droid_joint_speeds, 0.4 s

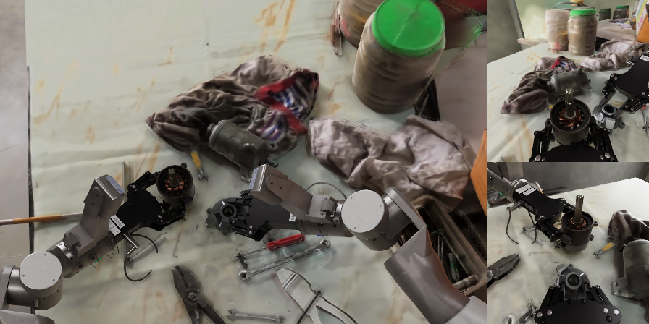R joints 20 23 -34 -89 7 27 41, 471 24 28, 35 77 -53, 91 -42 0, 30. L joints -13 32 20 -81 -22 5 -45, 518 118 52, 52 -81 -27, -84 -54 0, 61. Camera 110 61 1043, 40 -6 -91, -16 -99 0

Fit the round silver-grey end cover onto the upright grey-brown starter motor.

[0.19, -0.02, 0.05, -0.42, 0.06, 0.60, 0.05, 1.00, 0.00, 0.00, 0.00, 0.00, 0.00, 0.00, 0.00, 0.71]
